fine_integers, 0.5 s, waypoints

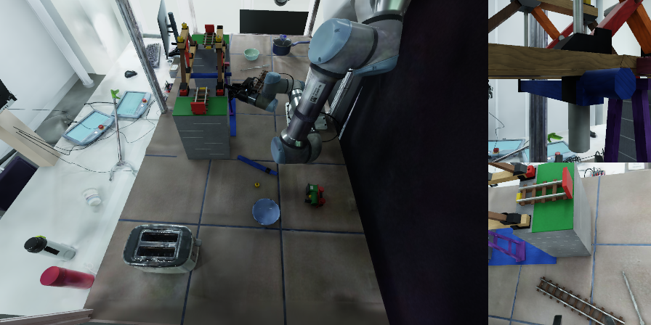R 351 -476 588, 28 27 -92, 8 -96 -25, 42. L 539 81 273, 90 -44 1, -44 -90 0, 31. Camera 384 1118 1019, 2 -57 -82, -100 -5 1
35133,-47566,58837,-28423,-557,-4283,4161,53873,8121,27262,19516,-4552,19814,3145

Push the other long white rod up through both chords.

39890,-49018,42659,-29630,-1902,-1259,4171,53884,8133,27251,19518,-4560,19811,3186
